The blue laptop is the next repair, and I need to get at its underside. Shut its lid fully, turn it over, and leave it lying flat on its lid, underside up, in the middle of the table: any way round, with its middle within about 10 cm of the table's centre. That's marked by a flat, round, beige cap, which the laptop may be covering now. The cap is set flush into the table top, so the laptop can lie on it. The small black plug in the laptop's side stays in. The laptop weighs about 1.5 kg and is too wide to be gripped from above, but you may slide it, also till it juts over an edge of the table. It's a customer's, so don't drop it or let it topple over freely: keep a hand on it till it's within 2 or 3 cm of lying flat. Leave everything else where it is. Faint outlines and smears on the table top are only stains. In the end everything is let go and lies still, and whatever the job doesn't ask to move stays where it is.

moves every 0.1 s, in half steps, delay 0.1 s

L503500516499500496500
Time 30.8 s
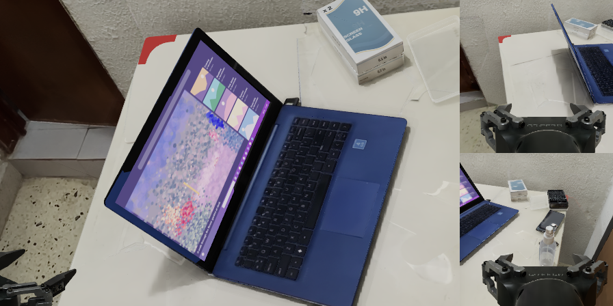C552 R552679320493557582599498510103e521641176 L386683348535561571590499457102e357632205

L508502533497502492500
L516506568493502485500e430536585
L521508596490502477500e413542619
L523512608488504476500
L524514614487504474500
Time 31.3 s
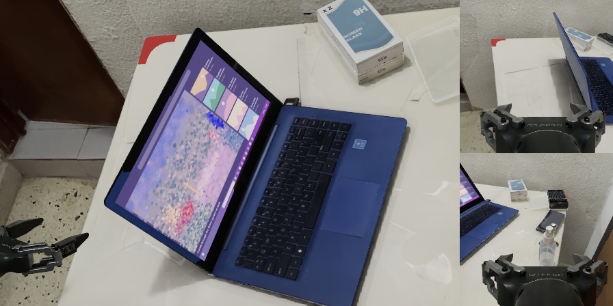C552 R552679320493557582599498510103e521641176 L391683364545559568588484455102e345638223

L528512617487502472500e424502649
L528518613485502472500e440494646
L534516612485504472500
L536512614485504470500
L545512610484504464500e500506638
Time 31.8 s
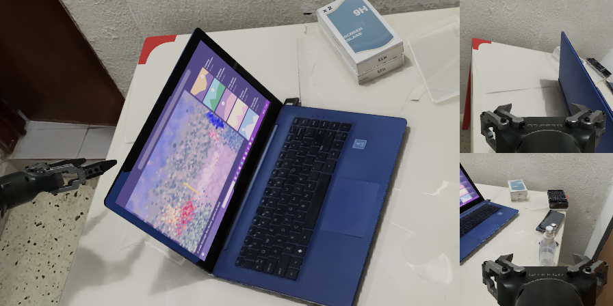C552 R552679320493557582599498510103e521641176 L402684393563551559578456455102e333644260

L549516607481504463500e515508635
L554518598481504461500
L562516591480504457500
L560522563485502470500e540510589
L550522542489500486500e529502562
